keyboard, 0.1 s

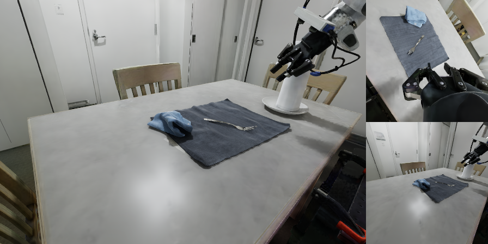R 340 123 634, -54 81 23, -8 -33 94, 49. Camera 310, 2 46 89, 100 -5 0

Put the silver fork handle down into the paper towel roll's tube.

> a5 f9 s6 k2 e3 j2 x1
